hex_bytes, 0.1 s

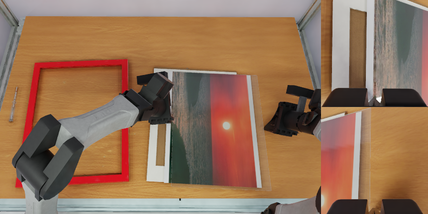R 368 826 284, -29 83 47, 94 35 -3, 0. L 41 815 304, 39 86 33, 91 -40 -4, 0. Camera 843, 1 92 40, 100 -2 0

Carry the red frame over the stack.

80481C8017857997EDFFF8248087548147F0802FFF
